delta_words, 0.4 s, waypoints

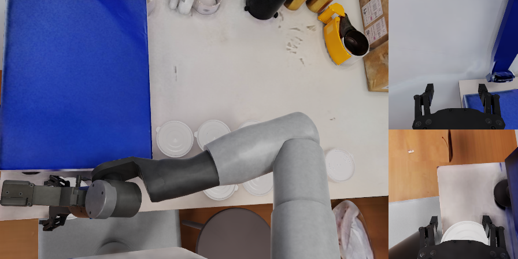R -136 823 29, -54 84 2, 3 0 100, 72. L -278 601 405, 3 28 96, 100 0 -3, 72. Camera 840, 21 95 24, 98 -22 0

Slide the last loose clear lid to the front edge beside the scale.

R right 91 up 1 tipaway 1 ccw 14 tipright 10
